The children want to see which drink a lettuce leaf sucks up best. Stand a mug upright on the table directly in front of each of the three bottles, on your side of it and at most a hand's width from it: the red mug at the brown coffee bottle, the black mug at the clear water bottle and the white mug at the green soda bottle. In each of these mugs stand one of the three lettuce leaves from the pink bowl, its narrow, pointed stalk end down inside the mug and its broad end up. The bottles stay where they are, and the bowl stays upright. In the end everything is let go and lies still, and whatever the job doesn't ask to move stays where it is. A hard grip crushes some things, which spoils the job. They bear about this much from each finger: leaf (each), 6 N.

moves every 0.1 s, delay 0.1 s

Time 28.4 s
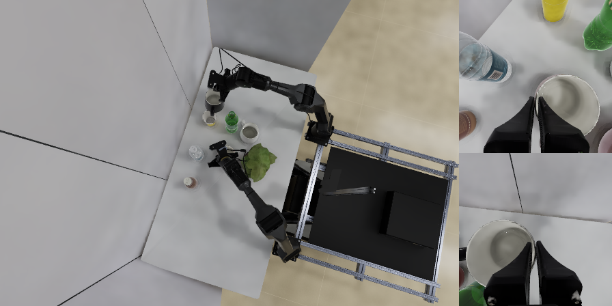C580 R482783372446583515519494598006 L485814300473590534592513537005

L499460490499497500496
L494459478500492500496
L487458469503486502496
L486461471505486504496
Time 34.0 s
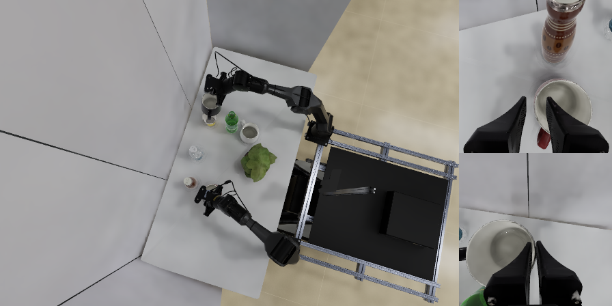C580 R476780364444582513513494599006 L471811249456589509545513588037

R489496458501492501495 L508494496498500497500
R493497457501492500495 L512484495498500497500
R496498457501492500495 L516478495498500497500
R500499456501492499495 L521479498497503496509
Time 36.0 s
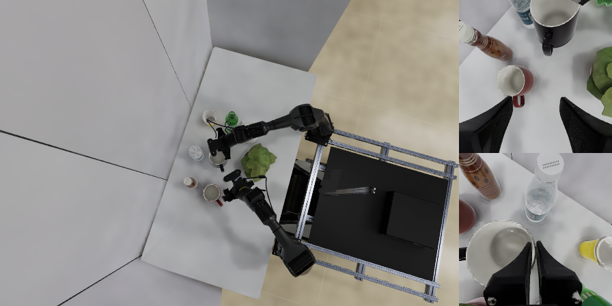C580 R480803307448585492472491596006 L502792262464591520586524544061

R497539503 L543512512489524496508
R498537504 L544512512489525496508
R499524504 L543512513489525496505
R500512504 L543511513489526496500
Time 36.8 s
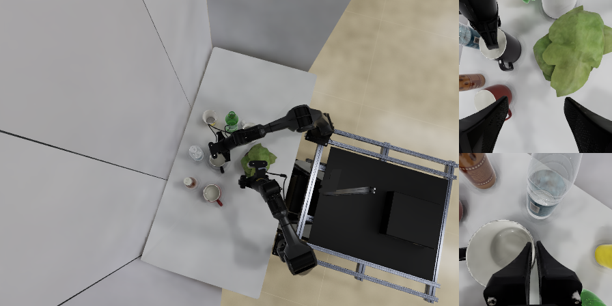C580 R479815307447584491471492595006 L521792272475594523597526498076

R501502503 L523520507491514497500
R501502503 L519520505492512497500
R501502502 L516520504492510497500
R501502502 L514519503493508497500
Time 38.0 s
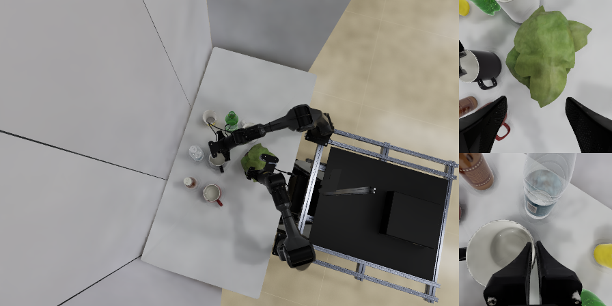C580 R479815308447584491472492596006 L529797276480596521594525475076

L506512500496502498500
L506512500496502498500
L505510499497501498500
L504507498498501498500
L503505498
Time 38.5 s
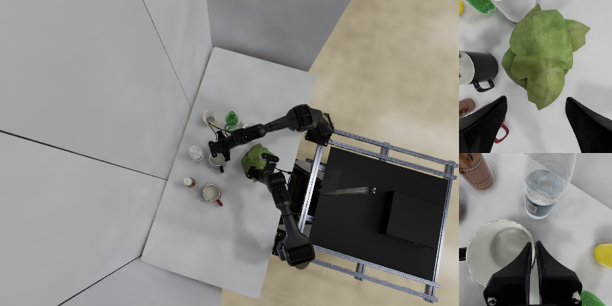C580 R479815308447584491472492596006 L530799277481596519594523474076

L502504498
L500502499
hold
hold
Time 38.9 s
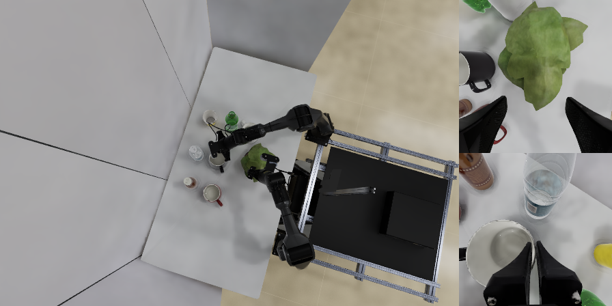C580 R479815308447584491472492596006 L531800276482597518594522473076

hold
R501501500500499499514 L500507500498500499500
R501500500500499500509 L501513500496500497500
R501498501501500500530 L501521500493500496500
R502496500501500500523 L500525500492500496500
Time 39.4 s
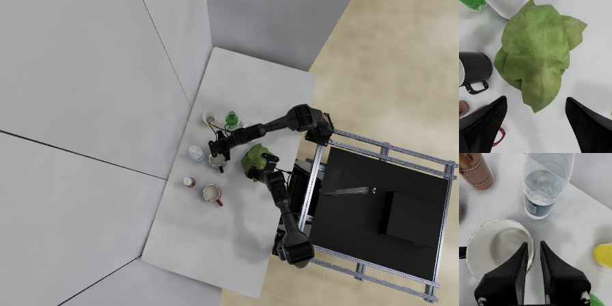C580 R479815308446584491472493596025 L532803277485598515594519471076

R502497499500500499513 L499518499494499497500
R505492499 L498511499495499498500
R507489500 L498506498496499499500
R507486500 L498505498497499499500
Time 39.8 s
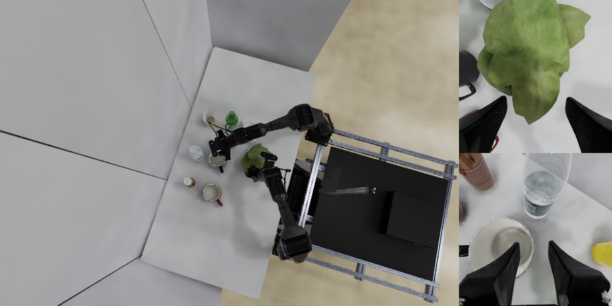C580 R480813308447584491472492596038 L532809277487599509594515470076

R507487499 L498503499
R506490499 L497502499498499500500
R506492499 L497502498497499500500
R505493498 L497501498497499500500
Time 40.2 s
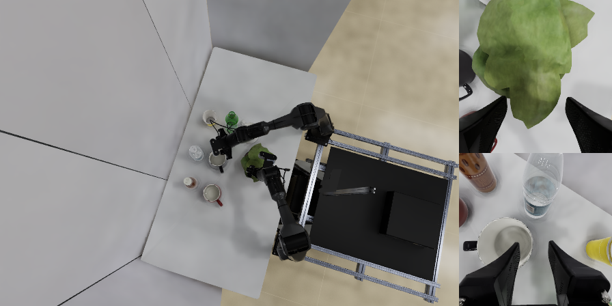C580 R482809309446584491472492596038 L532811277488599507594514470076

R505493498 L497501498
R505493498 L497500498498499500500
R504495497 L497499498
R502497497 L497498498
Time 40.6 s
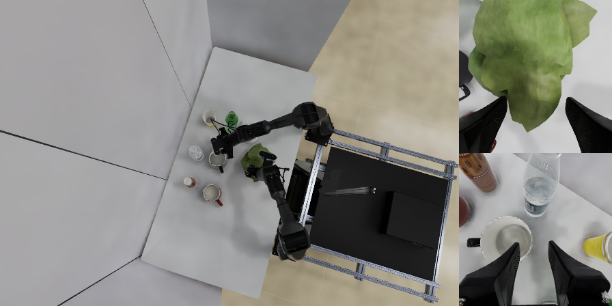C580 R483807309447584491473492596038 L532812277488599506595513470076

R502499497 L497497498
R501499497 L497497498
R501499497 L498498498
R501500497 L498499499
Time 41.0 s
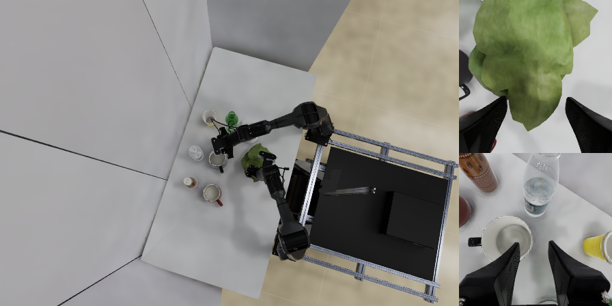C580 R483806309447584491473492596038 L531812277488599505595513470076

R501499497
R500499497
R499499498
R499499498
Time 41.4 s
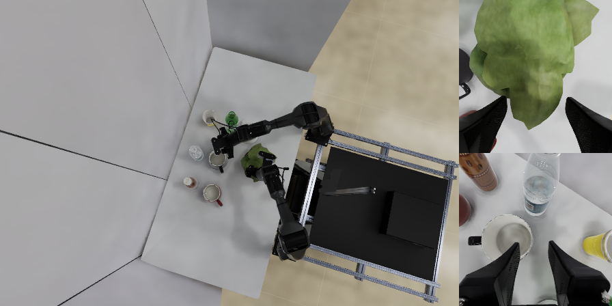C580 R483806309447584492473492596038 L531811277489599505595512471076

hold
hold
hold
hold
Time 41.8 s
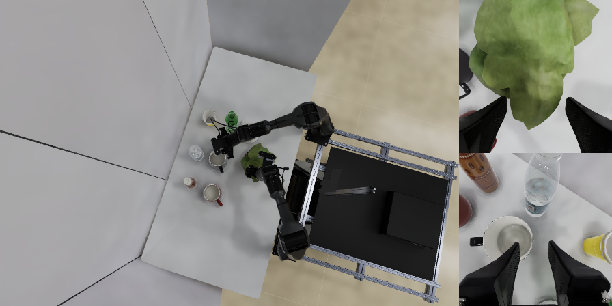C580 R483806309447584491472492596038 L531812277489599505595512471076

hold
L499502501
L499505502500499500500
L499504502
L499502502
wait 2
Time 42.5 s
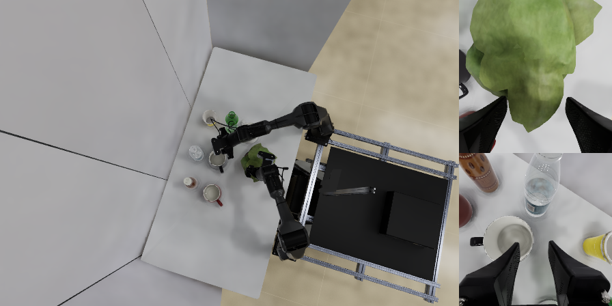C580 R483806309447584491472492596038 L531813277489599504595512471076

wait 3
L499500503
L498500504
L499500503501499500495
L499501502500499500495
L500500501500499500495
L500500501500500500495
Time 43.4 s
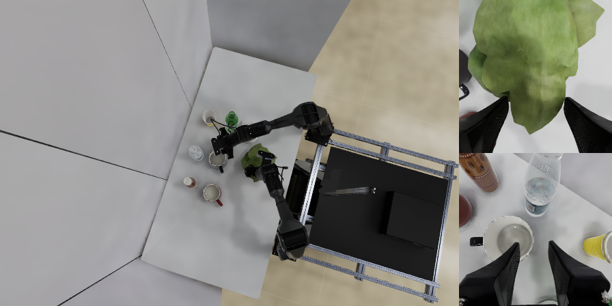C580 R483806309447584491472492596038 L531813278489599504595512471071

L500500500500500500495
hold
hold
hold
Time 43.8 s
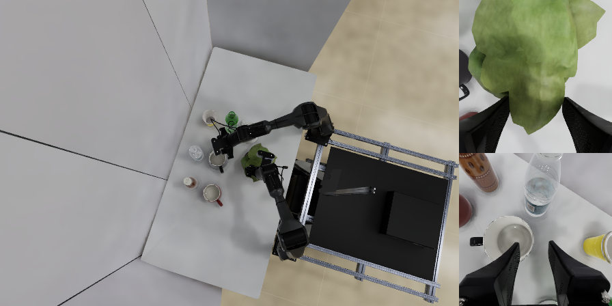C580 R483806309447584491472492596038 L531813278489599504595512472068

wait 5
R501493494497498501505 L500493500503500500500
R502487488494496502505 L501487500505500501500
R502479477489492504500 L501476499510500503500
R502470468486490506500 L502468498514500504500
R501466463483489507507 L500474493518497506500
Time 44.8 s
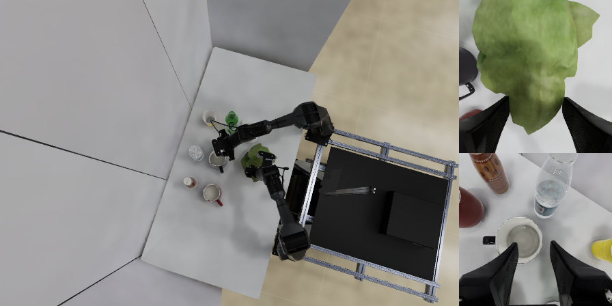C580 R484803303448583480466501594043 L530807277487598511595516473068

R500465461482489508507 L498482488521494507500
R499474472487492507500 L498491491516494505500
R499474472487492507500 L496496488516493505500
R499472469486492507500 L494499484518491505500
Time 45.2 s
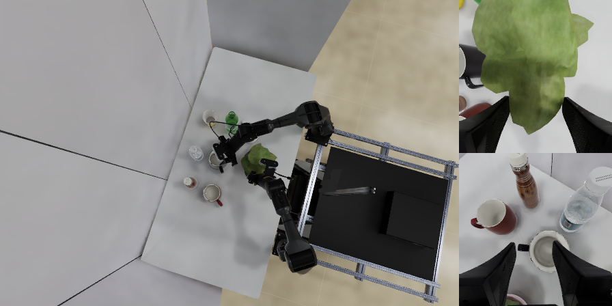C580 R485796292447576461456514588049 L530803273480594527595526482068

R499476476489494506500 L495500487514493504500
R500475473488493506506 L494499486516492505500
R500474470486492507506 L493499482518490505500
R500478476489494506500 L494498486515492504500
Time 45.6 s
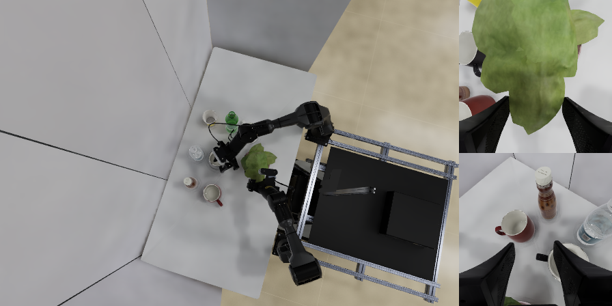C580 R485789283448567446447524581054 L529804266472588539594533496068

R500478473488493506500 L493498484517492504500
R500477470486492506500 L492497481519492504500
R499482477489494505500 L494497485516494503500
R500489487494497503500 L493497485517493503500
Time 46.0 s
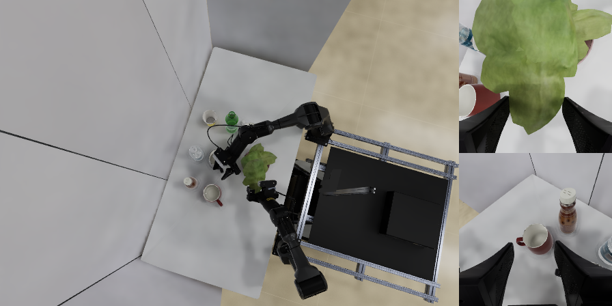C580 R486783273450555433440533573055 L526805260464579549593536511068

R500496496 L491497483520492503500
L489497479523490502500
L488496479524490502500
L486494481525490502500
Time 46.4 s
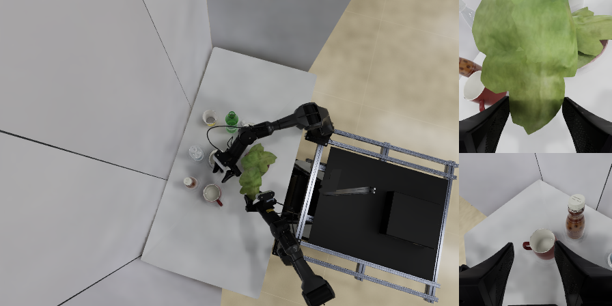C580 R486782272450554432439533572055 L522805252456567560590534528068

L484492483525490503500
L480487487525490503500
L477483489525490502500
L472479494526491501500
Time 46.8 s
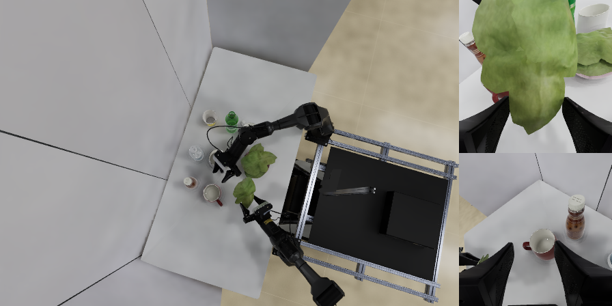C580 R486782272450554432439533572055 L515804246444550566582528549068

L471478498526493500500
L467479502524495499500
L463480503523496498500
L469483503519497498500
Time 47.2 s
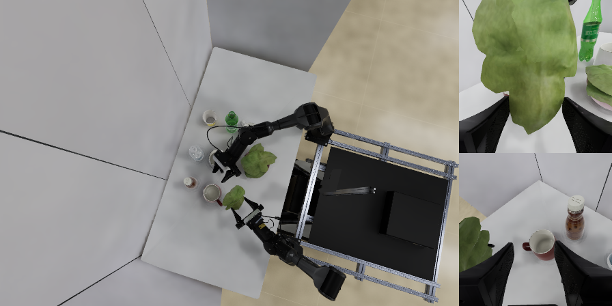C580 R486782272449554432439533572055 L504798245438533571577513562068

L467483507518500498500
L466486510517501497500
L465487511516502497500
L475489509512502498500
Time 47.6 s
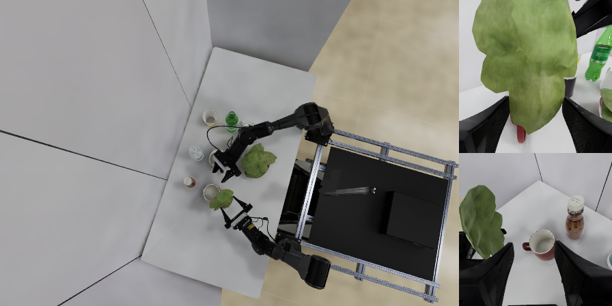C580 R486782272449554432439533572055 L492796247438524575577499564068

L482493511509503499500
L487497513507503499500
L489498514506503499500
L490498512506503499500
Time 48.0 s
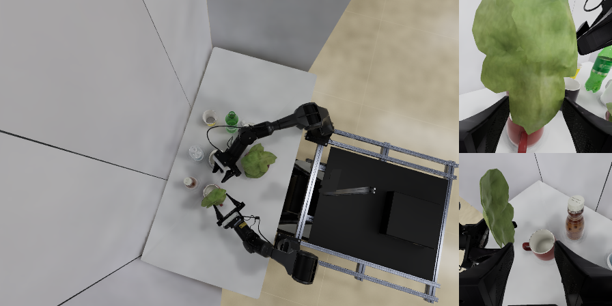C580 R486782272449554432439533572055 L486796250440521578578493562068

L492496512506503500500
L493495511505502500500
L495495510505502500500
L494495510505502500500
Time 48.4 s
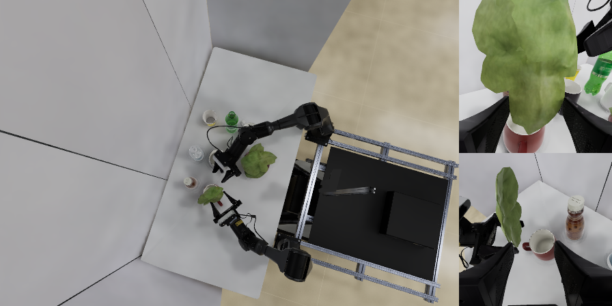C580 R486782272449554432439533572055 L484797252442520579579490560068

L494496510505502500500
L496495508504502500500
L498494506504501500500
L500494504504501500500
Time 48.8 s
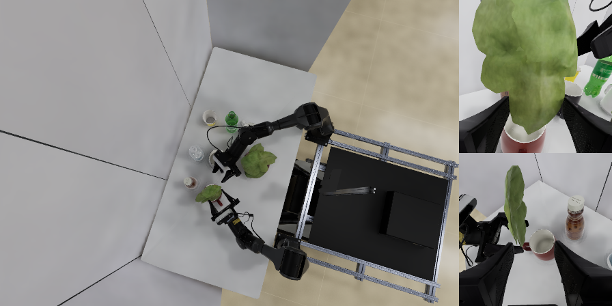C580 R486782272449554432439533572055 L482797254443519580580488559068

L501494504503501501500
L501494504503501501500
L501494503
L501495503
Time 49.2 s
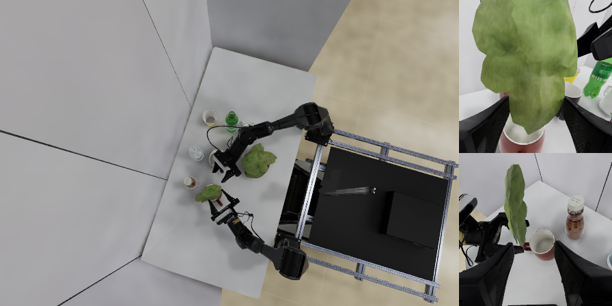C580 R486782272449554432439533572055 L482797254444518581580487558068

L500497502
hold
hold
hold
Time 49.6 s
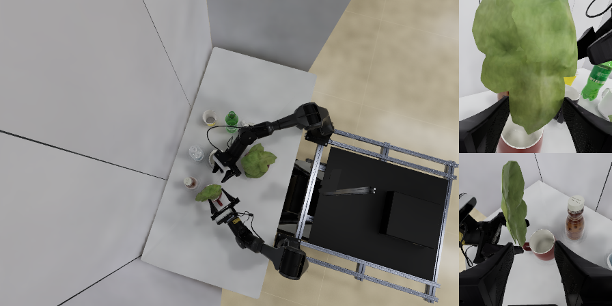C580 R486782272449554432439533572055 L482796255444516581580487558068

hold
L497503504
L494506509
R495503494 L493513511500500500500
R491507488 L493519511
